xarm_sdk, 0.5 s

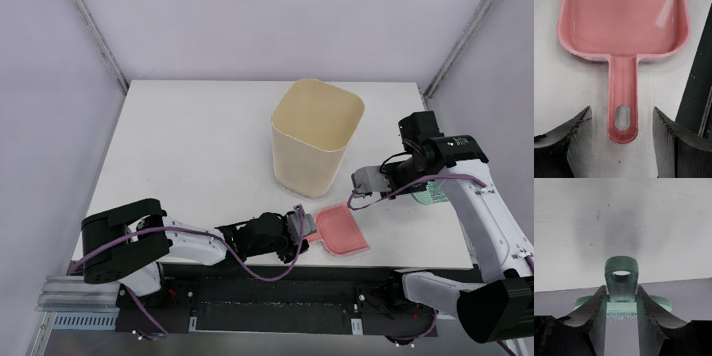R 245 -307 174, 25 5 -97, 95 20 26, 24. L 140 -70 44, 31 -84 -45, -94 -35 0, 54. Camera -122 13 835, 50 2 -87, 2 -100 -1
right.set_servo_cartesian([244.7, -307.3, 173.8, 165.0, -0.1, 101.8])
right.set_gripper_position(208)
left.set_servo_cartesian([140.4, -70.4, 43.5, -179.8, -63.0, -69.9])
left.set_gripper_position(476)

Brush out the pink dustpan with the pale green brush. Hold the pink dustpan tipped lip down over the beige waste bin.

right.set_servo_cartesian([236.3, -292.1, 173.3, 165.9, -0.5, 100.1])
right.set_gripper_position(0)
left.set_servo_cartesian([139.0, -59.7, 92.4, -178.8, -63.9, -71.8])
left.set_gripper_position(472)
